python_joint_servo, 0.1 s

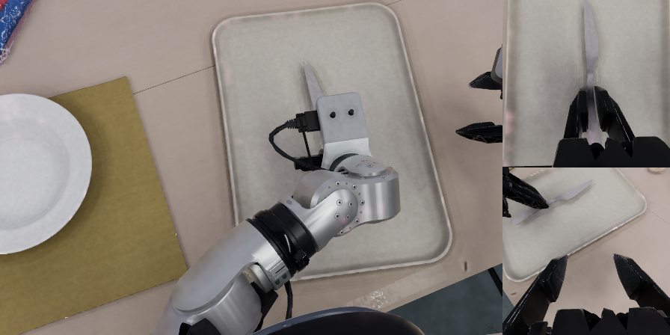R joints -28 -70 3 42 19 7 82, 280 -326 74, 41 54 -74, 78 -63 -2, 66. L joints -74 -22 -52 47 -96 26 74, 286 -149 31, 52 -9 -85, -15 -99 1, 11. Camera 89 19 689, 31 -10 -95, -30 -95 0
right.servo_j([-0.494, -1.225, 0.047, 0.734, 0.323, 0.121, 1.436])
right.gripper.move(0.066)
left.servo_j([-1.288, -0.376, -0.916, 0.826, -1.668, 0.449, 1.294])
left.gripper.move(0.011)

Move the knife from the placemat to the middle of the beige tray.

right.servo_j([-0.522, -1.259, 0.119, 0.786, 0.374, 0.078, 1.426])
right.gripper.move(0.065)
left.servo_j([-1.340, -0.462, -0.940, 0.989, -1.634, 0.416, 1.203])
left.gripper.move(0.000)
